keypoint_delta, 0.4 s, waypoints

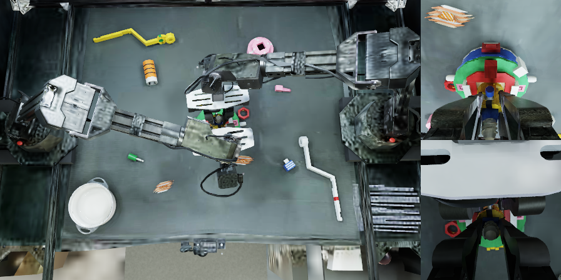R 22 893 273, 2 98 -21, -99 0 -11, 22. L 25 908 246, -5 92 39, -99 2 -16, 19. Camera 990, 0 97 24, 100 0 0

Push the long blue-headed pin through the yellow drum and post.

R501505499483499497526499502 L503499487506500502497500500
